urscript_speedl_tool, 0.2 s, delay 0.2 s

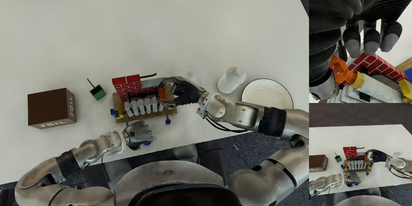R 26 546 180, -84 49 -22, 21 -7 -98, 42, tips -8 -65 138, -9 -120 138, 3 -76 82, 19 -75 79, 34 -83 75. L -33 690 62, 3 99 -14, 89 4 46, 40, tips -12 71 134, -13 124 132, 1 81 78, 15 83 79, 31 83 74. Camera 718, 0 96 28, 100 0 0

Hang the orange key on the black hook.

speedl(in_tool([-0.071, 0.013, -0.070, 0.00, 0.53, -0.50]), a=5) # right
rq_move(117) # right
set_thumb([0.000, 0.000, 0.000]) # right
set_index([0.000, 0.000, 0.000]) # right
set_middle([0.000, 0.000, 0.000]) # right
set_ring([0.000, 0.000, 0.000]) # right
set_little([0.000, 0.000, 0.000]) # right
speedl(in_tool([0.122, -0.074, -0.192, -0.66, -0.23, -0.37]), a=5) # left
rq_move(99) # left
set_thumb([-0.002, -0.008, 0.002]) # left
set_index([-0.002, 0.010, 0.000]) # left
set_middle([0.000, 0.000, 0.000]) # left
set_ring([0.000, 0.000, 0.000]) # left
set_little([0.000, 0.000, 0.000]) # left
